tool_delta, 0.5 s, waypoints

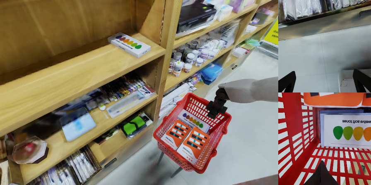R 483 791 456, 5 98 -19, -74 16 65, 0. L -293 921 -37, -33 87 37, 86 12 49, 83. Base. Head -34 50. Camera 373, 0 77 64, 100 0 0

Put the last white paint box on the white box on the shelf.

R492484610514497503500 L500500500500500500499 B500500500
